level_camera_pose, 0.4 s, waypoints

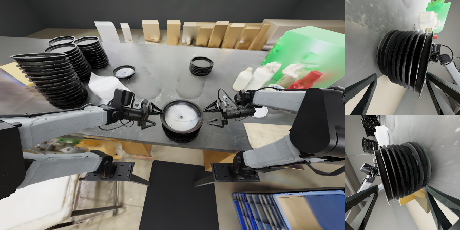R 189 435 318, -89 44 11, 43 90 -13, 98. L -78 442 310, 85 49 17, 48 -87 12, 98. Camera 574, 1 80 60, 100 -1 0
R547609329411544511543590487098 L480610327585549517548413512098

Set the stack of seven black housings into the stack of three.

R554602334410542515542590502098 L475601330588544520544410501098
